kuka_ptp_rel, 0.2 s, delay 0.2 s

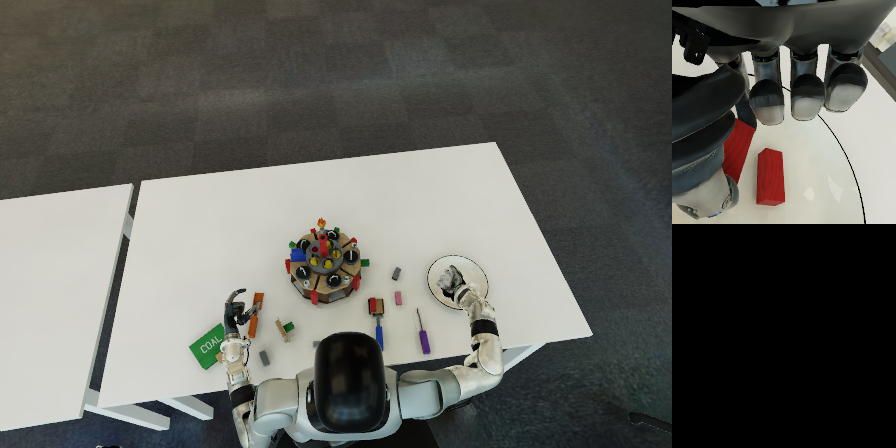R joints -25 -66 31 30 -76 -30 -6, 337 -330 47, 19 -45 -87, -82 -56 11, 38, tips -14 -72 137, -15 -123 135, 2 -82 86, 16 -84 82, 28 -86 76. L joints 17 19 20 -4 -14 2 -10, 297 258 116, 71 -69 15, 70 71 -5, 48, tips 13 67 138, 11 129 135, 17 82 84, 30 83 78, 44 87 71. Camera -136 10 1121, 56 0 -83, -2 -100 -2

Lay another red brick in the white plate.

R: PTP_REL {A1 0.43, A2 -0.33, A3 -0.20, A4 -0.44, A5 0.37, A6 0.04, A7 -0.01}
R: GRIP(0.0)
L: GRIP(47.6)
